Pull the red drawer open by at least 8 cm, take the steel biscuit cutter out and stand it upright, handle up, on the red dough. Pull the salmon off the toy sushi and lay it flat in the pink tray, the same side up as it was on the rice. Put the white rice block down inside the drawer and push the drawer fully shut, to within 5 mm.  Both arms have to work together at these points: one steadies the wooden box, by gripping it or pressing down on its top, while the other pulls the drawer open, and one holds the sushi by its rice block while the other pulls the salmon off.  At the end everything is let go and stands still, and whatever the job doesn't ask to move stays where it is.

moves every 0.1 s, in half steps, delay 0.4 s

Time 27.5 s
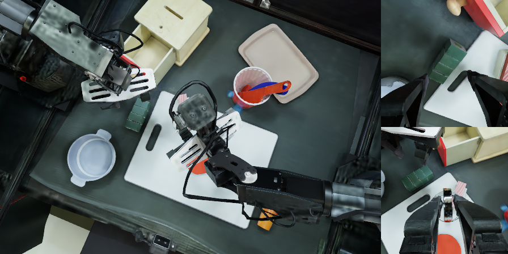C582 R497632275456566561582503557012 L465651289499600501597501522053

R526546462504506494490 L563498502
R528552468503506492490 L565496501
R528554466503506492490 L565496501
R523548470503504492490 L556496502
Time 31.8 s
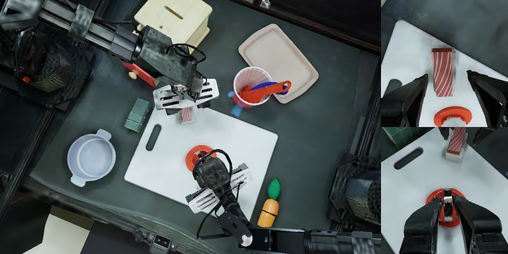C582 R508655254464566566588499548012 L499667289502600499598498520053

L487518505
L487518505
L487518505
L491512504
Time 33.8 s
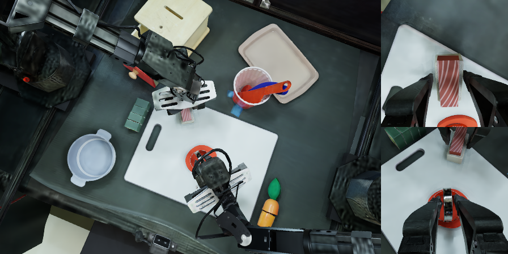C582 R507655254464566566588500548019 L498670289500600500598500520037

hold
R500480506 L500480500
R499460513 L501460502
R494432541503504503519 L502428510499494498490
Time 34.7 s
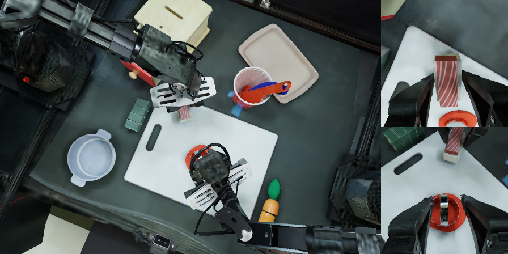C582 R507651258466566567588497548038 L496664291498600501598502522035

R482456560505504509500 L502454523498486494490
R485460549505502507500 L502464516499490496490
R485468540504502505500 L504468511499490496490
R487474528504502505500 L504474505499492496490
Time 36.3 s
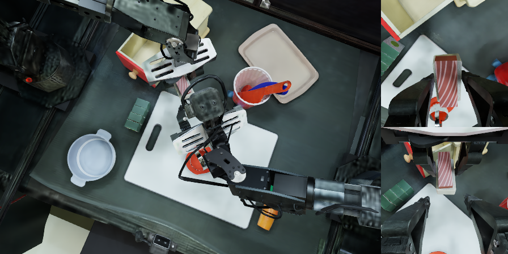C582 R502635286468559574592500540044 L495646301499600500592501539035

R494492502
R496492501
R498494501
hold
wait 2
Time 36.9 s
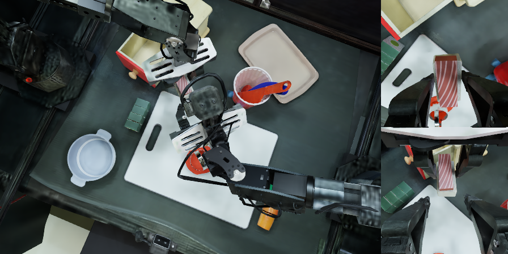C582 R502634286468559574592500540044 L496646301499600500592500539035

R494506513
R489514526502498499500
R487520533
R488522530
R490518523
R491514514
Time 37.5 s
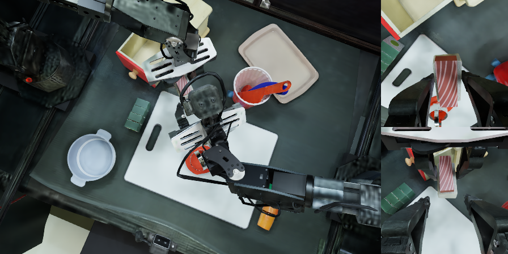C582 R501634287468558575592500540044 L496646301500600500592500540035

R492510512
R494510511
R492508514
R492510514
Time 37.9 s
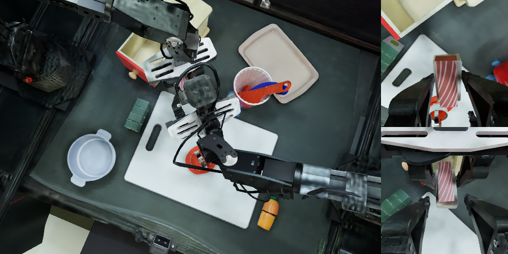C582 R499637293468558575592499540044 L496646301500600500592500540035

R494510513
R497508508
R497506503
hold
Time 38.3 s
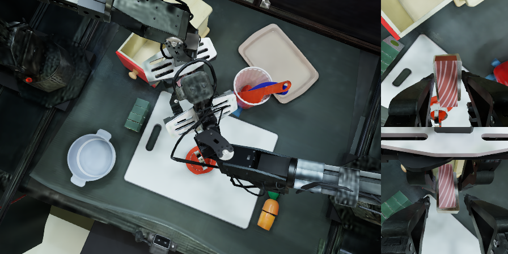C582 R498639295467558575592499540044 L496646301500600500592500540035

hold
hold
R499504498
R499504496
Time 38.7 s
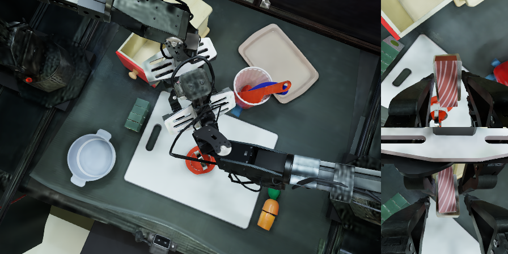C582 R497640296467558575592499540044 L496646301500600500592500540035

R499508496
R499504496
R501504497
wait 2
R501504497
R501502497498498501473
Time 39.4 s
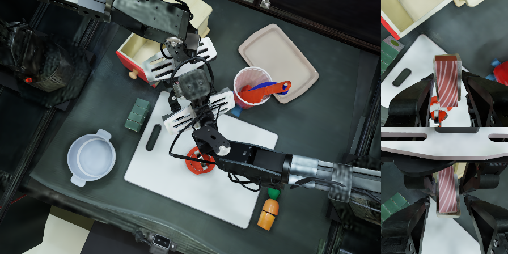C582 R497640296468558575591499540044 L496646301500600500592500540035

R502502499498498501473
R503502501500500500485
R501500497500500500493
R502502499499500498494
R502502499500500500494
R502500499500500500504
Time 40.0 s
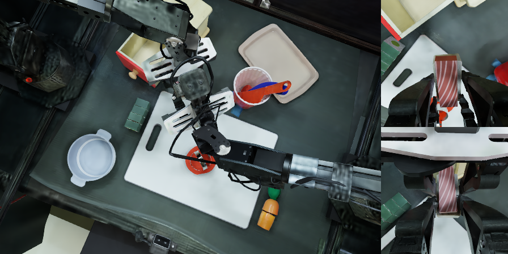C582 R497640296467558575591499541024 L495646301499600500592501539035

hold
R503484497
R504468494
R510460477
R517452459 L497502503
R520454445 L493504505
R518464442 L491508510
R514476452 L492508507
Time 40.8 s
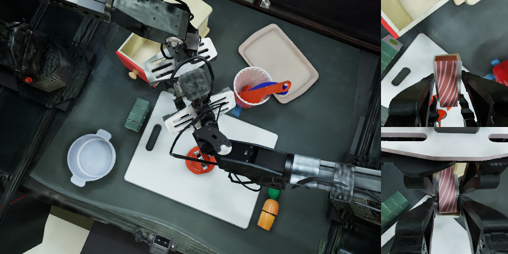C582 R498640296468559574591499541024 L496645300501600499592500539035

R514476465 L495506508
R510482475501500502490 L497506503
R507482478501500502504 L499504503
R505484479 L498504501
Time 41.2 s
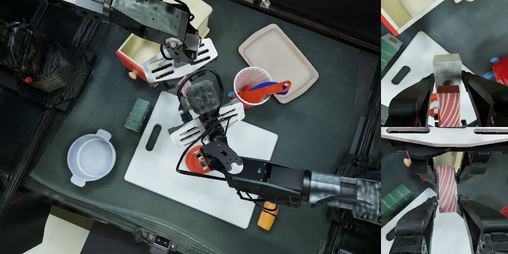C582 R501635288468558574591498541024 L496645300501600500592499539035

R505484481
R505484479
R505484481
R504484481
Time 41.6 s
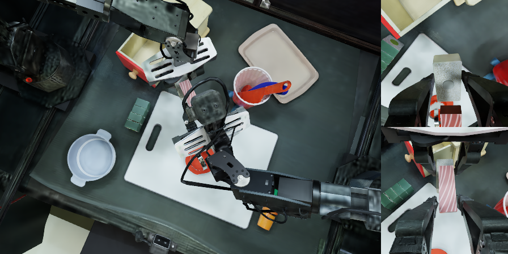C582 R503633284468559574591498541024 L496645301500600500592500540035

R501488487
R501490491
R500492494
R498490494
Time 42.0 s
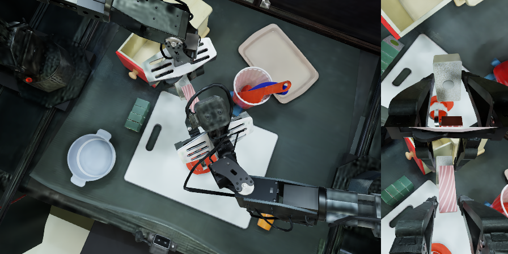C582 R504632281468559574591498541024 L496646301500600500592500540035

R496490495
R499488496
R498492494
R497494497
hold
R501496502
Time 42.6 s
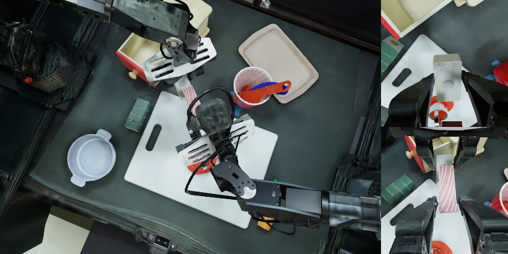C582 R505632280468558574591498541024 L496646301500600500592500540035

hold
R509494507495494498500 L496496506500508500490
R520490514490490495500 L490492512499516498490
R539486530483486489500 L481486522501524497490
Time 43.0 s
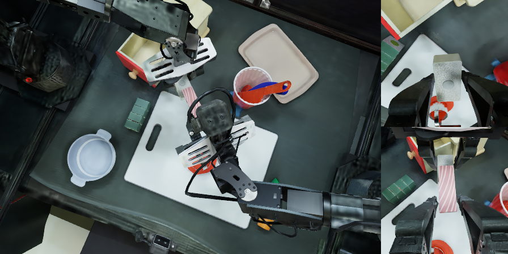C582 R505631280467558574591499541024 L496646301500600500592500540035

R555486543479484484500 L475478529501532497490
R563486547474480482500 L471474535501536497490
R565486546470478484500 L469474537501538497490
R564486544468478484500 L470476539499540498490
R561484543468480484500 L469478537499540498490
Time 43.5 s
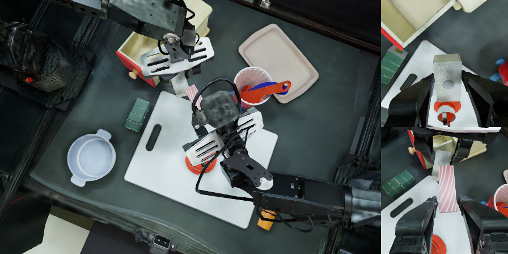C582 R508628281464564568587497549024 L493645303499600500596501528035

R560480543472480487500 L469482537501538497490
R560476543473480491500 L471484535501536497490
R541480534480486497500 L477490524499524498490
R540482538488484502500 L481492522499522498490
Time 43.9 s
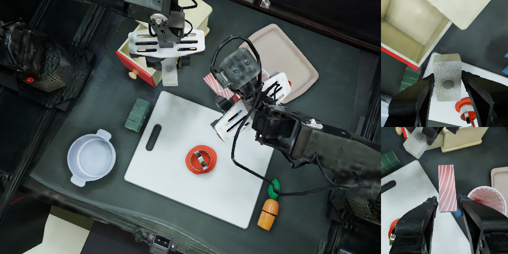C582 R520625289465579550578494563024 L488642309499600500600501502035

R547484540494478507500 L481494522499526498490
R555484548497480508500 L481496522501526497490
R562496551501480513500 L478496526501528497490
R563504547505476518500 L475498531501532497490
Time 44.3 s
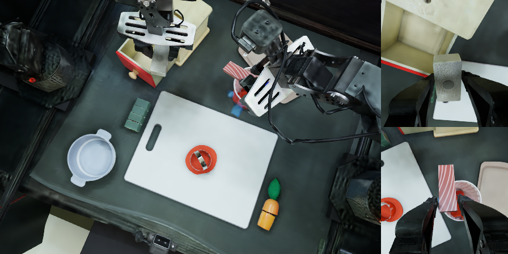C582 R531622295466588535568497573024 L483640315499600500598501481035

R549508539502484516500 L480498527502524499490
R547516540503488518500 L481498524501522497490
R549530539505482519500 L481498524499526498490
R544530537503486520500 L484498521499522498490
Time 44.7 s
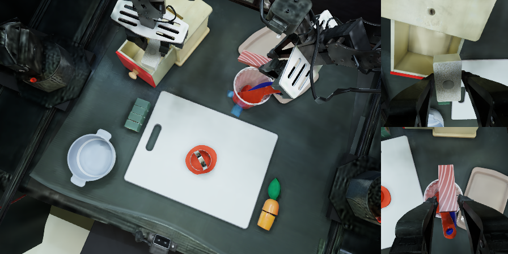C582 R540619303457586529554499584024 L479640319499600500593501463035

R545542538502490521500 L488498518501516497490
R541556534501488519500 L490498512501514497490
R540566536499488520500 L492498512501514497490
R539576534496492517500 L495498510502508499490
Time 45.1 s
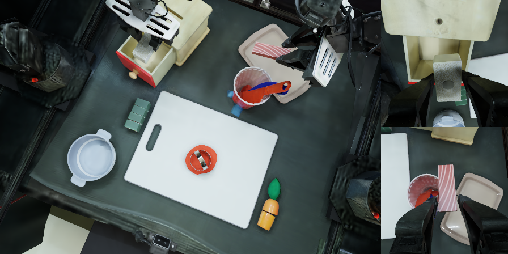C582 R549622309446580526542499591024 L475640323499600500586501449035

R537584531495494515500 L498498507
R533584526495494515500
R534584528494492517500
R536586527494492517500
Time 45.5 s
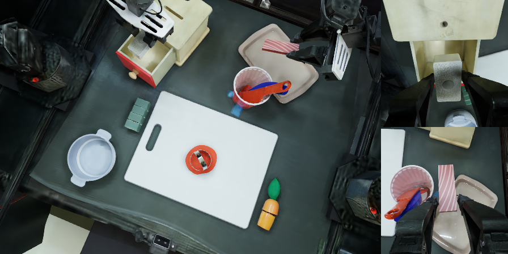C582 R556629314435573523531498595024 L473640325499600500581501441035

R535584525493494516500
R534580521495496515500
R529572519494494513500
R525560516494496513500
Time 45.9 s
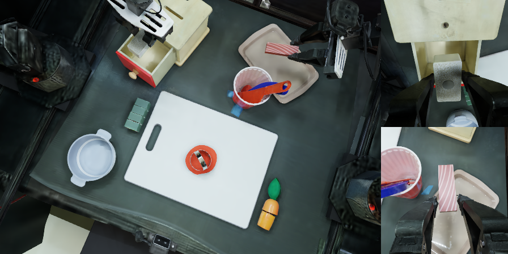C582 R562641319428568518522498597024 L473640326499600501580501441035

R521550516495498510500
R515534518497500508500
R513528517498500507500
R512524515498500507500
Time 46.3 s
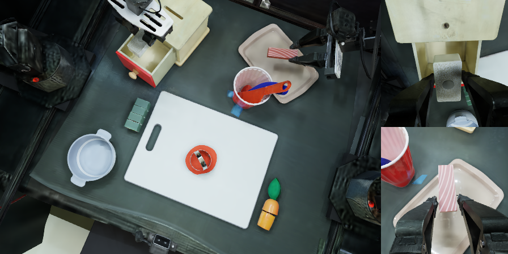C582 R567653322423563512515499599024 L473640326499600501580501441035

R512522515498502507500
R513520517498502507500
R513520517498502507500
R512522515498502507500
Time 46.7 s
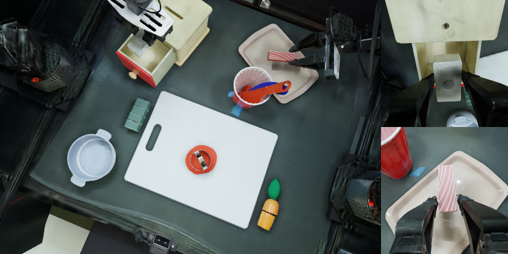C582 R569659323421561509512500599024 L473640326499600501580501441035

R512520515498502505500
R509514512
R506508510
R505506509
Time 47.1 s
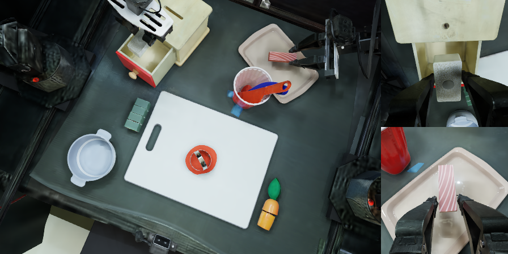C582 R571661324420559508510500599024 L473640326499600501580501441035

R505506507
R507506506
R505506507
R505504507
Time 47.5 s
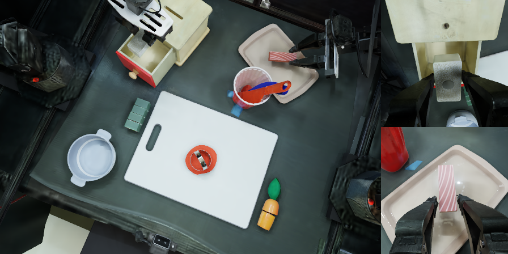C582 R571663324419558507510501600024 L473640326499600501580501441035

R502502506
R501502504
hold
hold
hold
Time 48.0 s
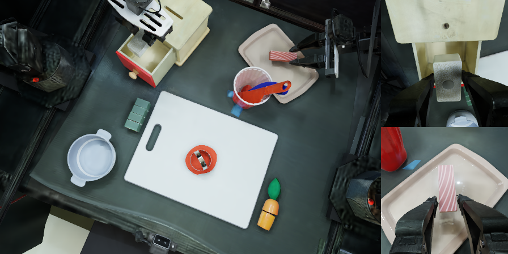C582 R572663325419558508511501599024 L473640326499600501580501441035

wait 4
R499516498 L504516499497502499490
R500530500 L504530499
R500536500 L502548499
R499534498 L500558500
R501530497 L498564501
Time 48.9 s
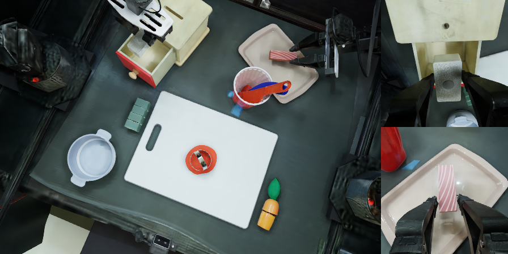C582 R572664325418557508511501599024 L473640326500600501580501440035

R501530497 L497568499
R499520496 L497568499
R500512496 L499562498
R500504496 L497554499
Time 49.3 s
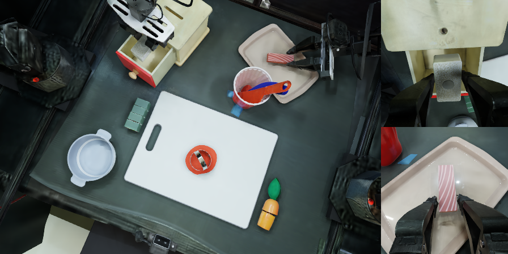C582 R572669326418557508511501599024 L474647326501600500580499440035

R500502496 L495544498
R499502496 L496536500
R500504496 L496532500
R500502496 L497526499
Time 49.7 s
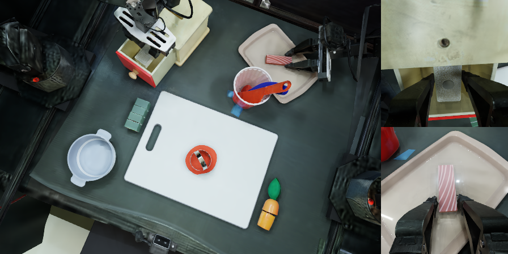C582 R572672326418557508511501599024 L474658326501600500580499440035

R500502496 L496526500
L494524500
R500502496 L496524500
L495524498
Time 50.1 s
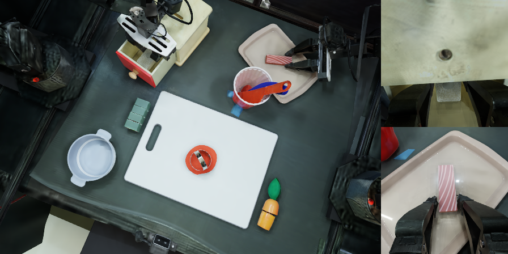C582 R572672326418557509511501599024 L474663326501600500580499440035

L495518498
L495512498
L493506498
L493506498
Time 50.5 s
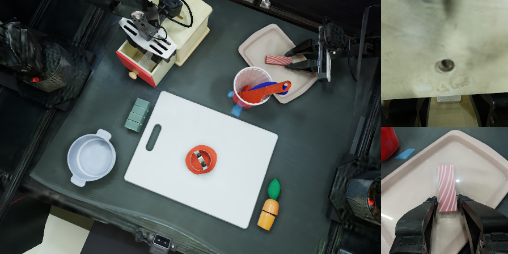C582 R572672326419557509511501599024 L474666326501600500580499440035

L493506498
L496504500
hold
hold
hold
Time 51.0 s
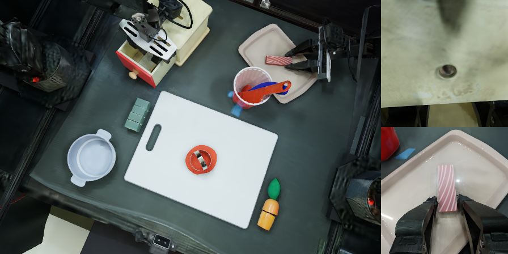C582 R572672325419557508511501599024 L474668326501600500580500440035

hold
R500500500502500499515 L500500500500502500514
R498500501500502500515 L500500500500502500508
R501498502500502500510 L500500500500502500507
hold
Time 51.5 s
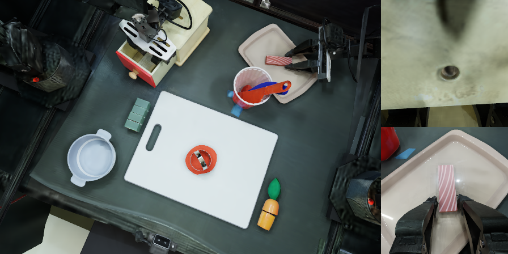C582 R572672325419557508511501599024 L474668326500600500580500440035

hold
hold
R504480500 L501476497
R510458498 L500454500
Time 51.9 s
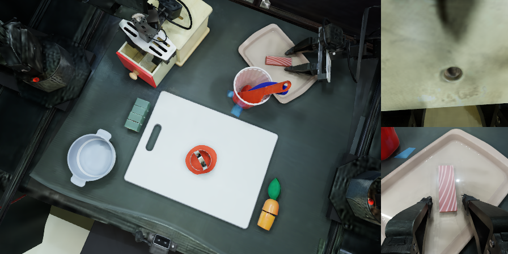C582 R572672325419558509511501599038 L474668326500600500579500439043

R523432498 L504416500
R535414497 L507390502
R546406497 L500386489509498490500
R547406495 L489396476518498485500
R540420499 L478434459527500477500
R533432502 L471466451532500473500
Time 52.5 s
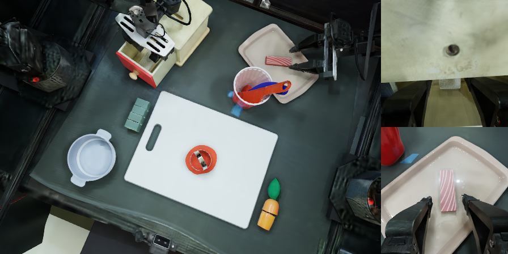C582 R574665325419558509512502599038 L473660326498600500579501439043

R519456505 L463490448535502474500
R510474509 L463494448537502473500
R504486509 L465502453539502472500
R504488511 L466508457539502472500
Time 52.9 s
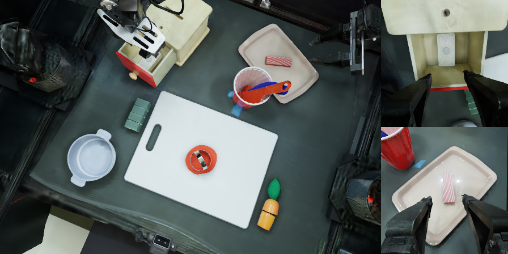C582 R581651323418557508512503599038 L470645321507599511581501441043

R502490510 L479536474537504473500
R502490510 L489558489537504475500
R503492507 L498548501527504485500
R502494506 L503550507523504487500
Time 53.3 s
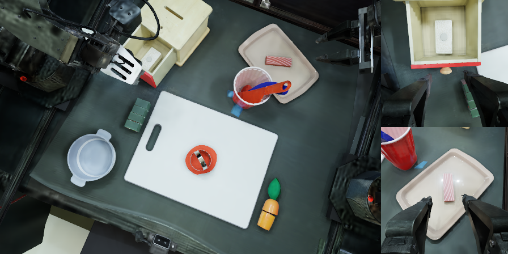C582 R583649323418557508511503599038 L463645311523592531582499442043

R501496502 L508558514522500485500
L516548524519502488500
L525528531513506495500
L531510546507502497500
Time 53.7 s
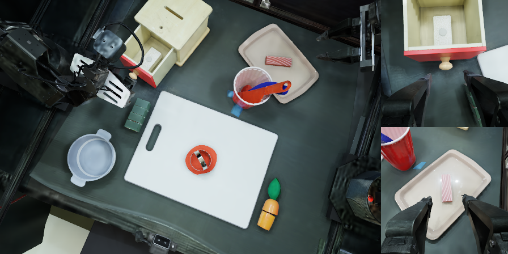C582 R583647324419557509511501599038 L461653307535581546581499441043

L533504554
L540502564
L544500571
L535500557
